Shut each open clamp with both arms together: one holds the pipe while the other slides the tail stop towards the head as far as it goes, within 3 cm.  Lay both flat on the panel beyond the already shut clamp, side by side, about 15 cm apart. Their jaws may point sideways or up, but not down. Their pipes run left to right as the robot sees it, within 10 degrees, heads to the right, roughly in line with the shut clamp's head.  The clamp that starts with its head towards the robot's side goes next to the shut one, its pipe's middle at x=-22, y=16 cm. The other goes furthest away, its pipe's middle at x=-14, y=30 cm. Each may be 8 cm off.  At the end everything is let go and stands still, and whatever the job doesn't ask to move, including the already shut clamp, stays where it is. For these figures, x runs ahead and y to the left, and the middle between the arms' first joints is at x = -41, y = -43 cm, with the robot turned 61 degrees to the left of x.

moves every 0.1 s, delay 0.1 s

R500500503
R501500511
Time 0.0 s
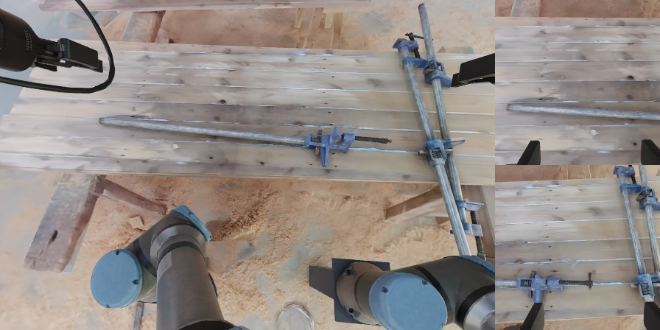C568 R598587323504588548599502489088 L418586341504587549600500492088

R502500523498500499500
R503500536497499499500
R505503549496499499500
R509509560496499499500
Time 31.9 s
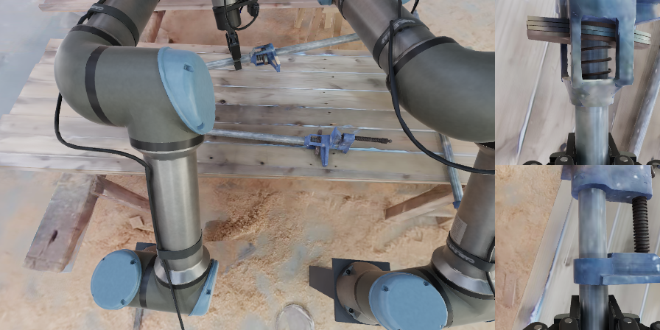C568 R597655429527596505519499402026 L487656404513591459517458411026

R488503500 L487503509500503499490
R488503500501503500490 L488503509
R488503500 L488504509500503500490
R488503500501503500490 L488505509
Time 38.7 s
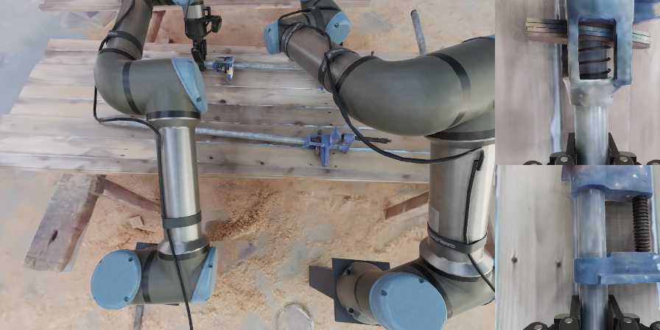C568 R563685423526597497490500401026 L450685432499590457491457410026

L500496501
R500500500500500500517 L501497501
R500500500500500500517 L501496501
R500500500500500500517 L501496501
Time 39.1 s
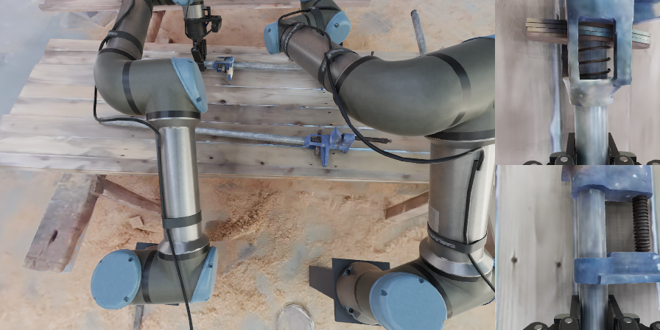C568 R563685423526597497490500401031 L450685432499590457491457410026

R500499500500500500513 L501496501
R501499500 L501495502
R501499500 L501495502
R501499501 L500496501
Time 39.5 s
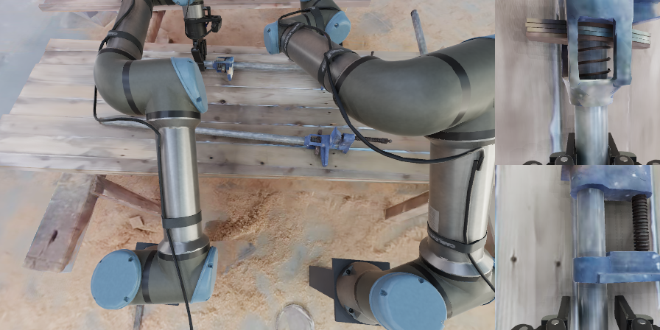C568 R563685423526597497490500401043 L450684432499590457491457410026

hold
L500498501
L500496502
L500496501
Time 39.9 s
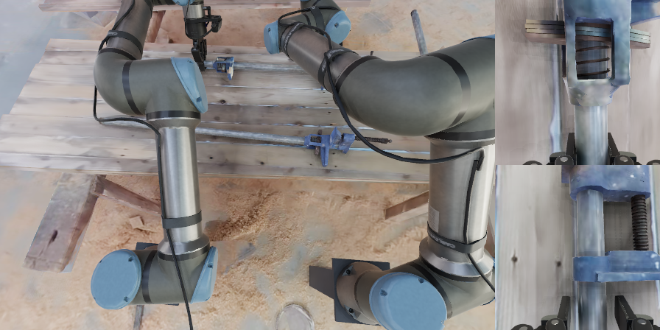C568 R563685423526597497490500401043 L450684432499590457491457410026

R498494500500500500521
R496487500500500500521
R490471501500500500520 L500497502
R486458502500500500508 L500497502
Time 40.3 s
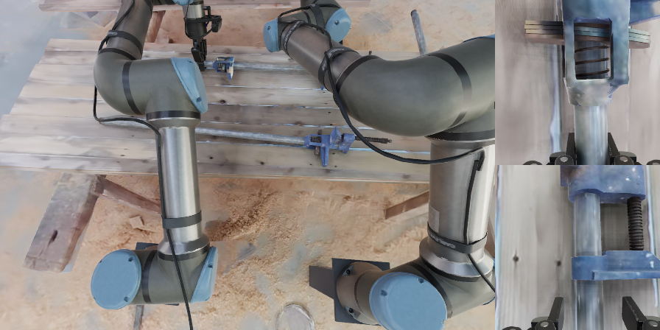C568 R562681423526597497490499401065 L450685432499590457491457410026

R484453502 L500497501
R486455501
R491472500
R496487500
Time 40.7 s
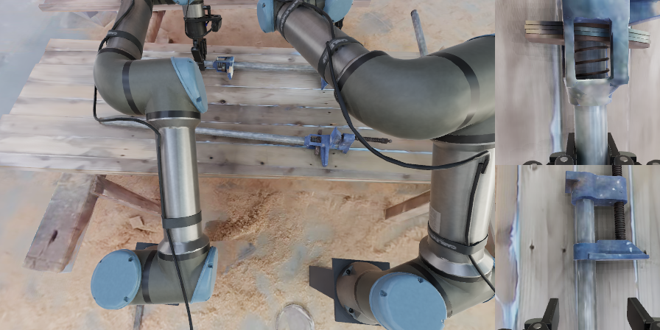C568 R557665424526597497490499401064 L450684432499590457491457410026

R499498500
R499498500
hold
hold
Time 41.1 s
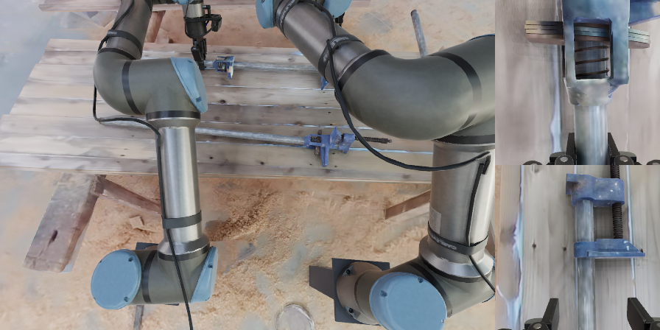C568 R557665424526597497490499401064 L450684432499590457491457410026

hold
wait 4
R491503503501500503500
R465509509503501509500
R429517516505502519500
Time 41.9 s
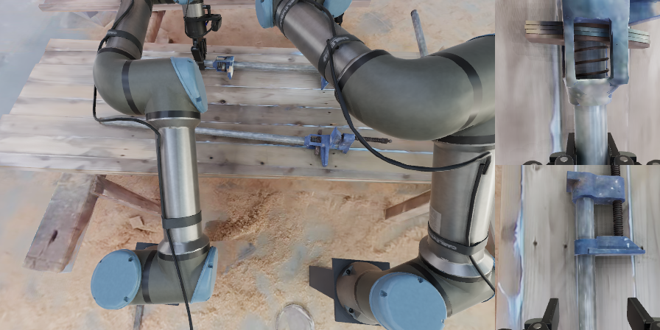C568 R553665425522598498490501401064 L450684432499590457491457410026

R396521520505503527500
R375518520505502533500
R366511515504500535500
R369503508503498535500
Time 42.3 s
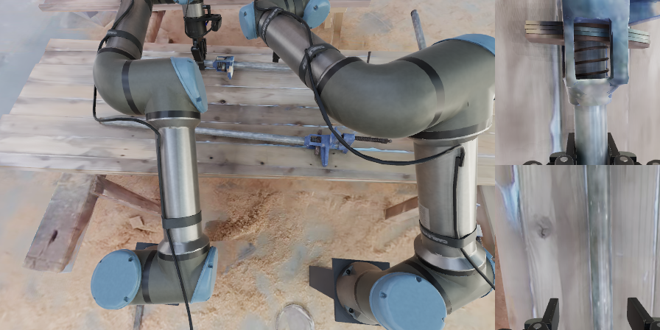C568 R510671432483598505486503401064 L450684432499590457491457410026

R384495500501497532500
R409493495500496525500
R443494494499497516500
R475499497499498507500
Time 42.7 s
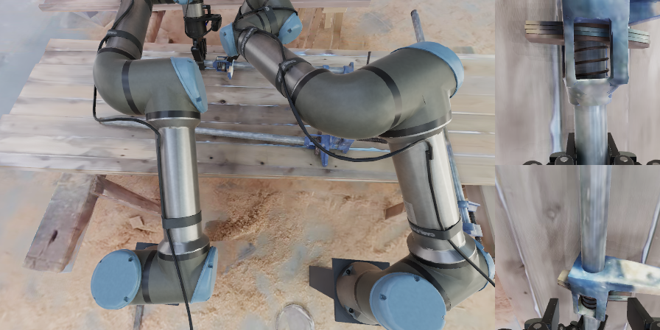C568 R474668432451587505490500400064 L450684432499590457491457410026

R494501500
R500503501
R501503500
R501503500
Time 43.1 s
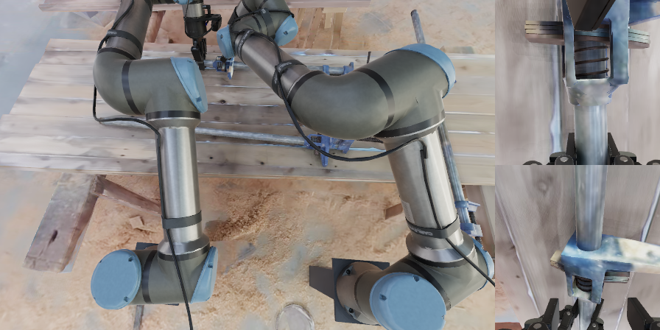C568 R473668432449586505491500400064 L450684432499590457491457410026

R501503500
hold
hold
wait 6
R497505501
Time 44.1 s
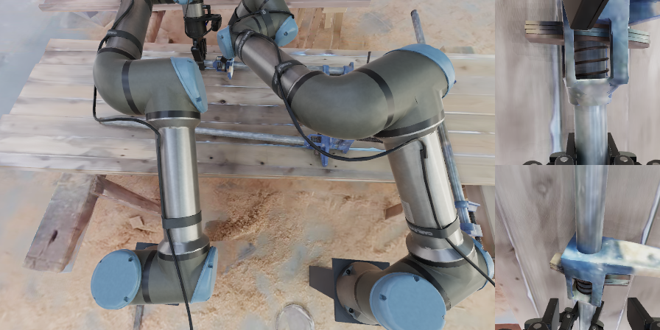C568 R473669432449586504491499400064 L450684432499590457491457410026

R494510501
R491512501
R493508500
R494507501
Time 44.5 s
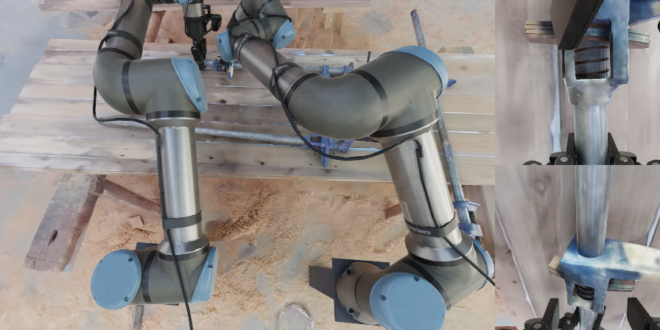C568 R471672432449586504491499400064 L450684432499590457491457410026

R495507501
R494509501
R494508500
R494508500
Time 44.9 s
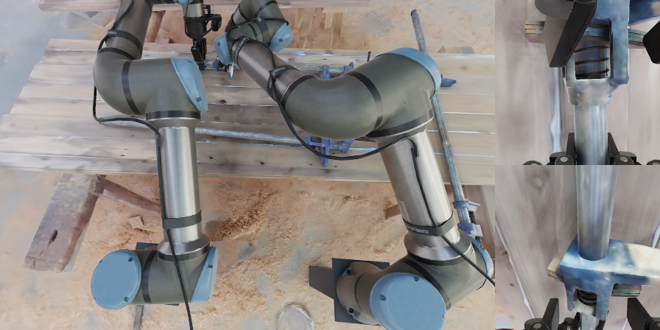C568 R469675433449586504491499400064 L450684432499590457491457410026

R494507500
R495507500
R496506500
R497506500
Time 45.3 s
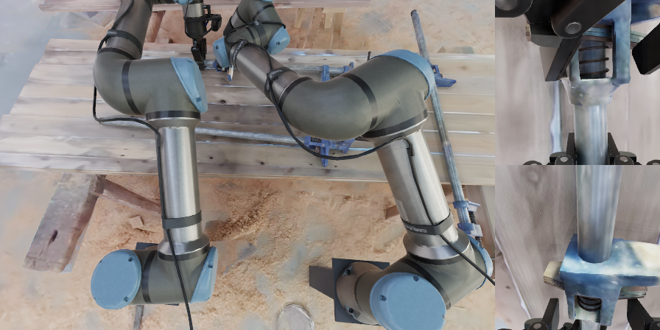C568 R468677433449586504491499400064 L450684432499590457491457410026

R497505500
R497505500
R497504500
R497504500
